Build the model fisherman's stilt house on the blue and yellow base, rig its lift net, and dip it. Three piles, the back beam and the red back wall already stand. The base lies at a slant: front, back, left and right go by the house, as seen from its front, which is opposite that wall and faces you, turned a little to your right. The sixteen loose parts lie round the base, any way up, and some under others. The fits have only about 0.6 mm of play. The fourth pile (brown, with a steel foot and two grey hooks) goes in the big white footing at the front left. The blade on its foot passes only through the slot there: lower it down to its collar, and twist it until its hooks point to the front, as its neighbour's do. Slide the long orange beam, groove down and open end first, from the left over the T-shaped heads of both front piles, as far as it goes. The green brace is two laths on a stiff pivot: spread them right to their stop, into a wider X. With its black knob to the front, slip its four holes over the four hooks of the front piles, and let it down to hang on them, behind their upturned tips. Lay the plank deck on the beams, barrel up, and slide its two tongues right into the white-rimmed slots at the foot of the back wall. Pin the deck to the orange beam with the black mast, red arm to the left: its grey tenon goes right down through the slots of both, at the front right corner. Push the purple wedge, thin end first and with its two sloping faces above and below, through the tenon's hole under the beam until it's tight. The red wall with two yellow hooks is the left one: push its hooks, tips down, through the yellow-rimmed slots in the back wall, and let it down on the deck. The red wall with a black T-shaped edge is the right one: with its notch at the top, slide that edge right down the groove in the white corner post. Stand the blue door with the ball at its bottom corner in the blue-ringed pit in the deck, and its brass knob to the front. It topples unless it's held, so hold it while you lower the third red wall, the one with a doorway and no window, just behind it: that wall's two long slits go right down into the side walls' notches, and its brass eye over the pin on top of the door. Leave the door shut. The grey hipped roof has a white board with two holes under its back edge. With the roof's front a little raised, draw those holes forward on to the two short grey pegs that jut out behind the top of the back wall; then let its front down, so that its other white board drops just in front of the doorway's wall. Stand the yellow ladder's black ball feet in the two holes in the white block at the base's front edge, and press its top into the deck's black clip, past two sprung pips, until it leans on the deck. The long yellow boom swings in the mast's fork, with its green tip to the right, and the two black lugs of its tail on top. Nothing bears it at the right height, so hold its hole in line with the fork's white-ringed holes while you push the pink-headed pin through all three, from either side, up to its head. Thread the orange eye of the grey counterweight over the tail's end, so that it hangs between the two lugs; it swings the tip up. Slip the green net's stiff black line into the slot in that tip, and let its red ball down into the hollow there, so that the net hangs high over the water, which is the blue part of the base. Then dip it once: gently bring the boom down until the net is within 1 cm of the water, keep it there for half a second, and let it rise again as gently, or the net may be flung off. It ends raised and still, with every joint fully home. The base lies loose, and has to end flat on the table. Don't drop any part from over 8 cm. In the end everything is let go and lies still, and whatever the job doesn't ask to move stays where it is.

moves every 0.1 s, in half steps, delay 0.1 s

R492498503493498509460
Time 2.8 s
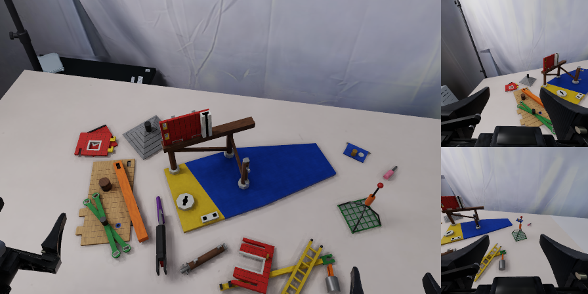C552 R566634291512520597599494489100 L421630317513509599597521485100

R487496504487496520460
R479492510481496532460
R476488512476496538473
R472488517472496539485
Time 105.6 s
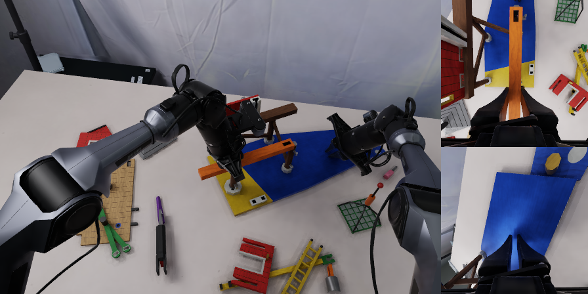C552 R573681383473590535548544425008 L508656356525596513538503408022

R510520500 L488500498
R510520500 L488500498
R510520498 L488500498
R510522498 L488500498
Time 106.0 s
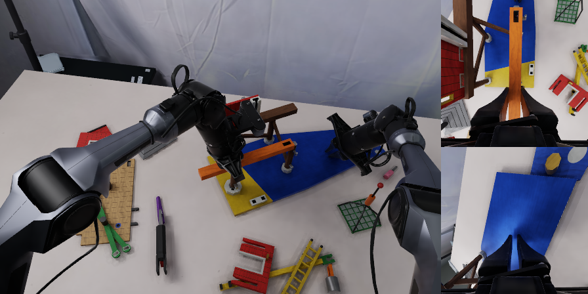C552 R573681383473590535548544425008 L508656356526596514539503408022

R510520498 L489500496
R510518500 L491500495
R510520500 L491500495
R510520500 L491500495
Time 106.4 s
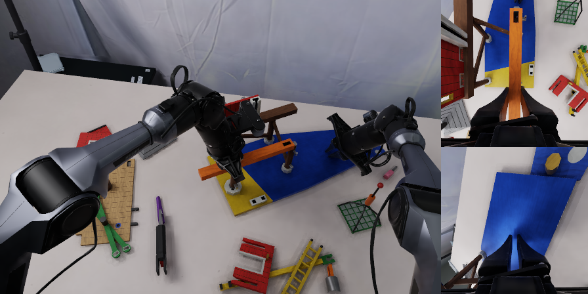C552 R573681383473590535548544425008 L508656356526595514539503408022

R510520500 L491500497
R510520500 L493500497
R510520500 L493500497
R510520500 L493500497
R510520498 L493500497
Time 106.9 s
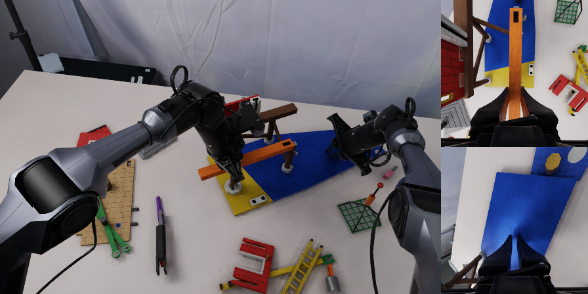C552 R573681383473590535548544425008 L508656356526596514539503408022

R510520498 L496500499
R510520500 L496500499
R510520500
R510520500
R510520498
R510520498 L502502502
R510520498 L507502507
R510520500 L509502507
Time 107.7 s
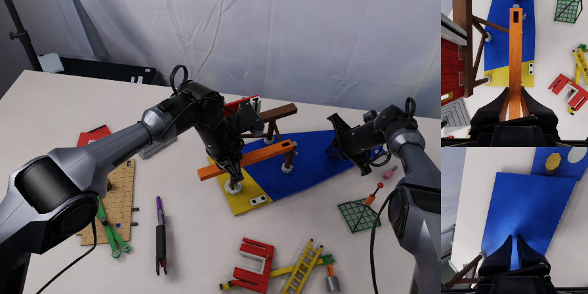C552 R573681383473590535548544425008 L508656356525596513539502408022

R510520500 L507502507
R510520500 L507502505
R510520500 L507502505
R510518500 L507502505
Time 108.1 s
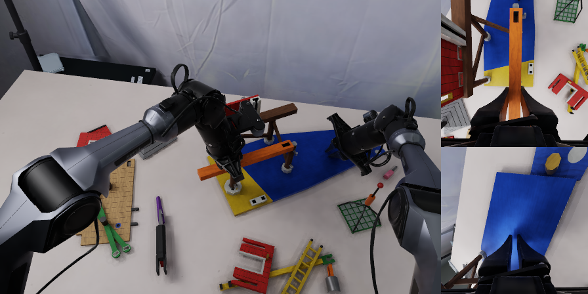C552 R573681383473590535548544425008 L508656356525596512539502408022

R510520500 L507502505
R510520500 L507502505
R510520498 L507502505
R510520498 L505502505
R510520498 L505502505
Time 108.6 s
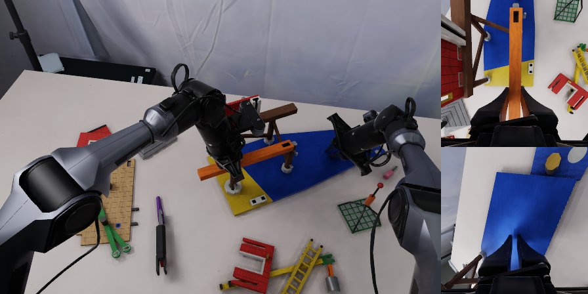C552 R573681383473590535548544425008 L508656356525596512539502408022

R510520500 L507500505
R510520500 L505500505
R510520500 L505500503
R510520500 L505500503
R510518500 L505500503
R510520500 L505500503
R510520500 L503500504
R510520498 L503500504
R510520498
R510520500
R510518500
R510520500
R510520498
R510520498 L496500501
R510520500 L491500497
R510520500 L491500495
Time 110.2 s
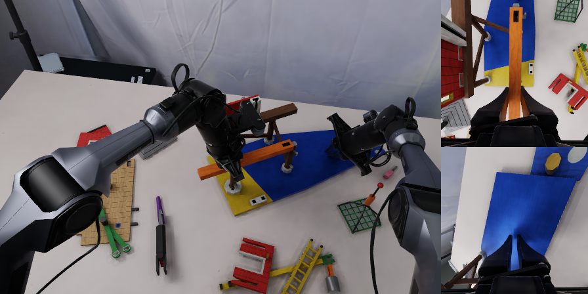C552 R573681383473590535548544425008 L508656356525596513538502408022

R510520500 L497500496
R510520500 L504500497
R510520500 L505502495
R510520498 L503500495
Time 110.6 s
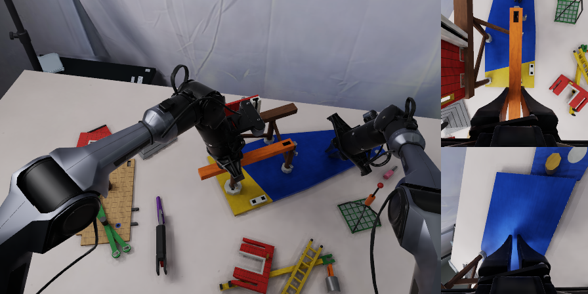C552 R573681383473590535548544425008 L508656356526596514538503408022

R510520498
R510520498
R510520500 L499502496
R510518500 L499502496
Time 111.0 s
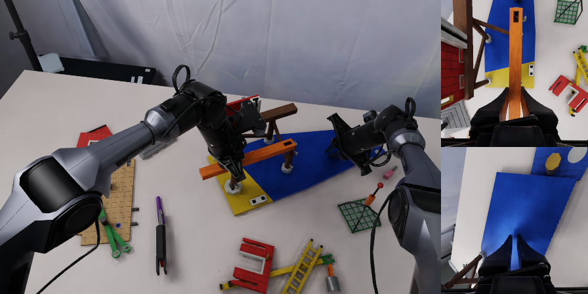C552 R573681383473590535548544425008 L509656356526596514539503408022

R510520500 L497502496
R510520500
R510520498
R510520498
R510520498
R510520500
R510518500
R510520500
R510520500 L498500500
R510520498 L498500502499500496490
R510520498 L511502504
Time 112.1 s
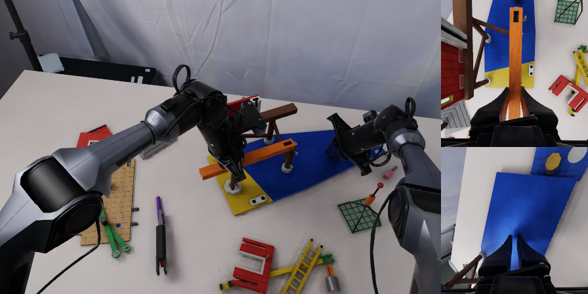C552 R573681383473590535548544425008 L509656356525596514539503408022

R510520498 L521502507500502498490
R510520500 L535500513
R510520500 L546500519
R510520498 L552498522505500495490
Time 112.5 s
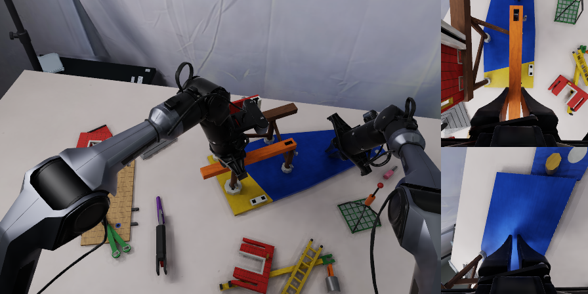C552 R573681383473589536548545425008 L511656357524596512539501408022

R508520499 L545500517507498493490
R508520497 L530502507503498495490
R507518495 L519502503
R503520491 L514504498
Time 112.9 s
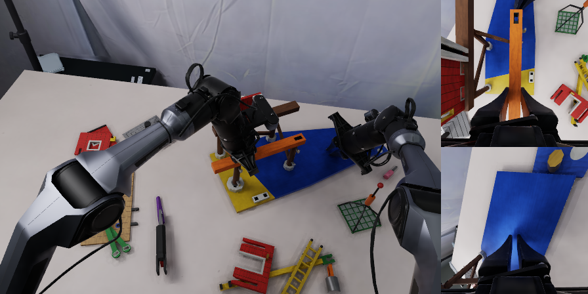C552 R574681385474589538548546425008 L516656360527595515539504408022

R503518491 L512502496
R502518489 L512502496
R502518489 L512502496
R502518489 L512502496
R503518491 L512502496
R503518491 L512502496
R502518489 L512502496
R502520489494498499500 L512502496
R502520489 L512502496
R502518489 L512504496
R502520488494498499500 L512502496
R502492488494498499500 L512502496
R504462487494498499500 L512502496
R515456491495500497500 L512502496
R528448499497502494500 L512502496
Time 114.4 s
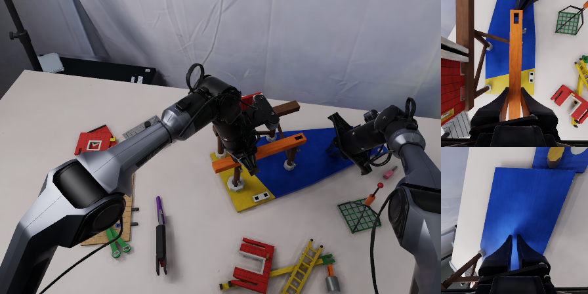C552 R574681383473590535548544424008 L516656361527595516539504408022

R550450518506504489500 L511504494
R566452532512508486500 L509504494
R562452534516508485500 L509504494
R556464531516508487500 L507504495
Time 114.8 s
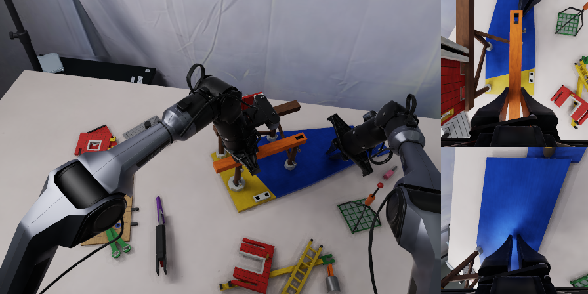C552 R574681382473592529548539422008 L517656361527595516539504408022

R552476530516508489500 L507502495
R551474528517508491500 L505502495
R552482530517508491500 L505504495
R551490528516506489500 L505502495
